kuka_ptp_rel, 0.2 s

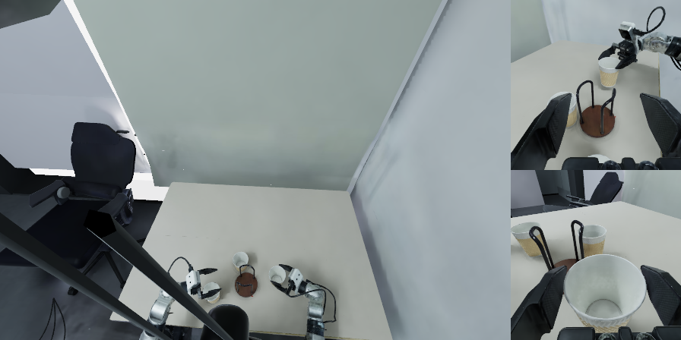R joints -20 -38 -12 6 28 13 70, 307 -148 125, 48 86 -17, 87 -49 -1, 71. L joints -16 51 23 -34 -50 47 -54, 241 88 217, 37 -91 -19, -93 -37 -2, 68. Camera -46 -65 1106, 71 3 -71, 5 -100 1

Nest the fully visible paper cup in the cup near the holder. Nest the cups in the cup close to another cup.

R: GRIP(68.6)
L: PTP_REL {A1 3.02, A2 -0.90, A3 0.70, A4 -0.07, A5 1.71, A6 -2.40, A7 -1.01}
L: GRIP(81.9)
